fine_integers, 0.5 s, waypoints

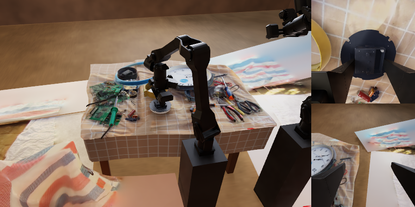R 353 -231 309, 80 -1 -60, -1 -100 1, 86. L 308 343 35, -3 -1 -100, -99 -13 3, 48. Camera -580 542 677, 80 -16 -58, -20 -98 0
35345,-23145,30877,27998,-62,13923,8600,30783,34269,3535,23471,-20550,-242,4840

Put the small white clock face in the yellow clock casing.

35350,-23146,30886,27996,-69,13931,8600,31762,34273,9124,23430,-20522,-284,4201
